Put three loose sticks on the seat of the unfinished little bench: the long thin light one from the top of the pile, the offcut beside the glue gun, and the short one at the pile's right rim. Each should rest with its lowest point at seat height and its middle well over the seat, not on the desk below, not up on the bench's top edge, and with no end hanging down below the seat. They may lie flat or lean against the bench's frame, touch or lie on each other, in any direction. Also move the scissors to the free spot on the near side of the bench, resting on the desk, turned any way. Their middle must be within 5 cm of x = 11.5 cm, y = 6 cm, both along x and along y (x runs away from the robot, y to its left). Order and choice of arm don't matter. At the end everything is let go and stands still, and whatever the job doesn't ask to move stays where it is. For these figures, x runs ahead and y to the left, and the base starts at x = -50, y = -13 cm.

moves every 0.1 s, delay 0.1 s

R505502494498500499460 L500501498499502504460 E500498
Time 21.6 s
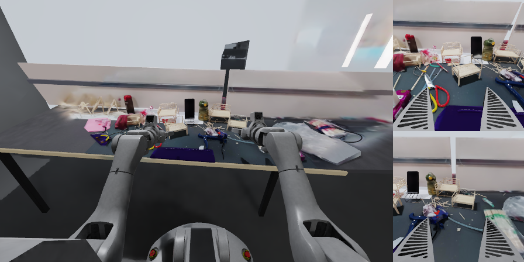C530 R565606444502539592600499498118e555589287 L452610445505541591600498496119e437589286 E500530

R510503488496499498460 L500502495498504508460
R522508474491498496460 L498503489497508516460
R533512463487497494460 L497504485496511523470
R540513455485496494460 L493506482494513527480
R542514452486495494472 L492506481494514528500
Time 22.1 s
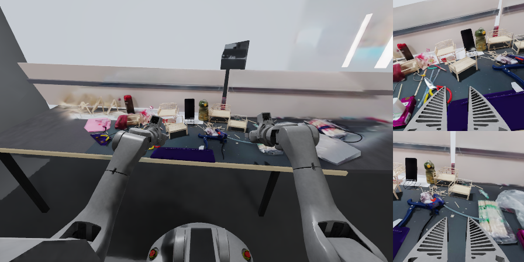C530 R576610430501554584600493504027e565589287 L455613439507548587594527478043e427585287 E500530

R528507471490498495487 L489499491497508517500
R527508468487499495500e594470501 L489499491497508516500
R530511455481497495500e617450502 L496502485495514523500
R552513434474496492500e636426500 L493502482494516527500
R568515414467496491500e640405497 L488498484495516527500
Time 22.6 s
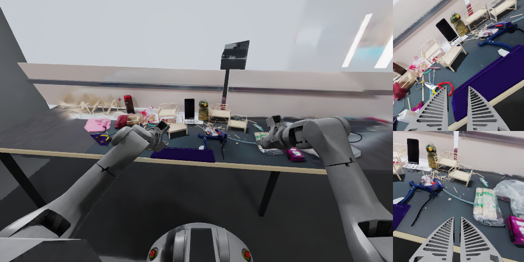C530 R580614421497563578599491511013e584586287 L456616431507558581573553456043e412575291 E500530

R580516397461496490500e636385495 L488496484495517526500
R591515384456498490500e626368494 L488495484495518525500
R602512374452500491500e609356496 L489494485495518524500
R614506370450504492500e589346497 L493492486495519524500
R623494378453511493500e563350498 L496491486495520523500
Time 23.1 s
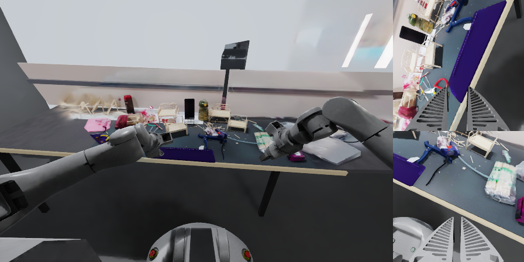C530 R585625395494588547592487536013e614560291 L456622417504572569519568429043e398551298 E500530

R614490378453514497500e541359501 L497489486494521521500e488464505
R603488386458516499500e528374499 L499491484493522520500e490469502
R597484394462517500500e520389498 L502497479492523520500
R589480410469518500500e516406493 L504497478492524519500
R579475429477517500500e513421490 L504497478491524518500
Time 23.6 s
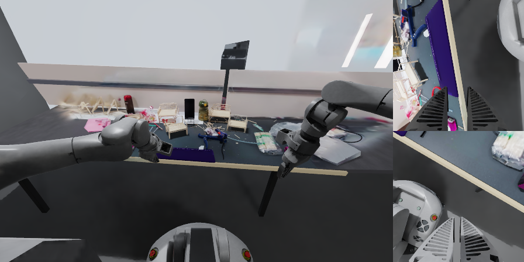C530 R598630373500599515591494540013e623532296 L457624404502583556465553423043e394536301 E500530

R564472451485515500500e510436489 L505499475490525516500
R544472475493511501500e507452491 L506500474489525515500
R523475497499507501500e503467495 L507503469487525514500
R504481514504502500500 L510503467486525513500e506475512
R497493508 L513503463484525510500e510474516
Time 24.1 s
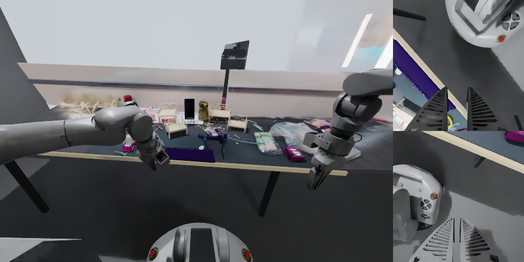C530 R614623361500600502596499528013e626515294 L460629385500594534423521440043e394526303 E500530

R499499502 L515495467484525508500
Re498487502 L518499462481522506500
Re498484502 L522503456479519504500
R498492510 L518497472485513502500
R499499502 L513493486491508501500
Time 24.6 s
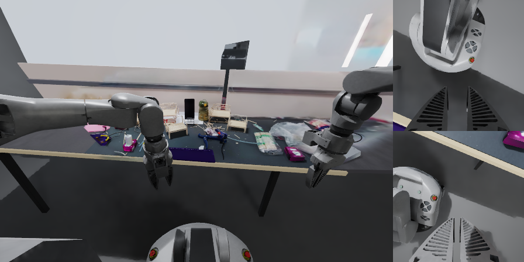C530 R614622362500600503596499528013e625511294 L469630363498600501405498468043e402516312 E500530

R501502497 L507496494496503500500
R502502497e498491501 L502496500
Re498491502
R499496505
hold
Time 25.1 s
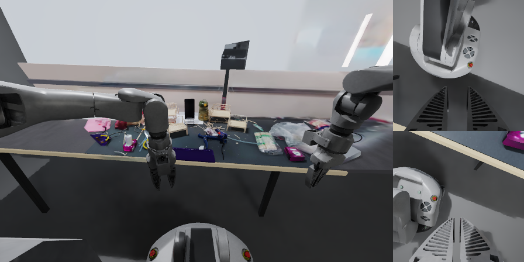C530 R614622361501600503596499528013e625510294 L470629361498600497404497471043e406513315 E500530

hold
R500501499
R500501500
hold
hold
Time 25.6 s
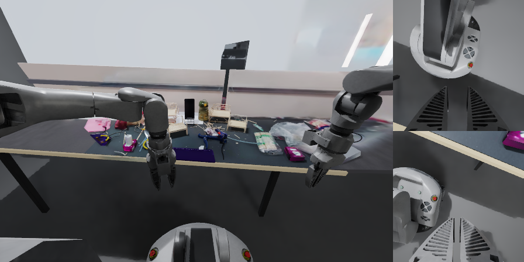C530 R614622361500600502596499528013e625509294 L470629361498600497404497471043e405513315 E500530

hold
B505501502
B510502503
B514502504
B518503504
B520504504
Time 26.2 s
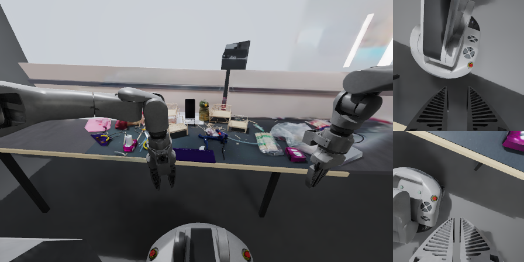C530 R615626359500600502596499528013e626513292 L471633359498600497404497471043e407516313 E500530

B521505505
B521505505
B521505505
B521505505
B521505504
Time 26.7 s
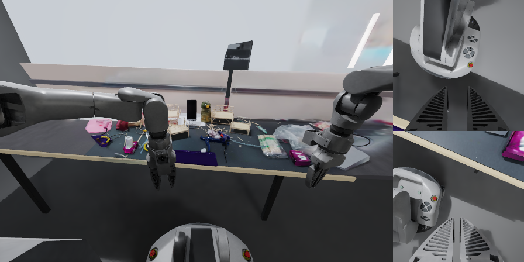C530 R613623363500600502596499528013e623509296 L469630363498600497404497471043e404513317 E500530

B521505504
B521504505
B521504505
B521504505
B521505505
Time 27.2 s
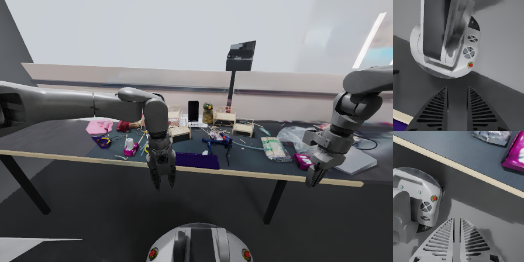C530 R616627358500600502596499529013e627514291 L472634357498600497405497470043e408517311 E500530

B521505504
B521505504
B521505504
B521505505
B521505505
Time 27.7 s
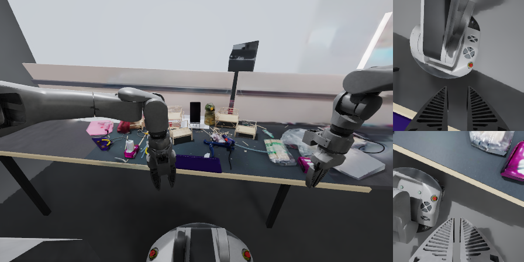C530 R611624362500600502596499527013e621510296 L466630364498600497404497471043e402514318 E500530

B521505505
B521504505
B521504504
B521504504
B521505505
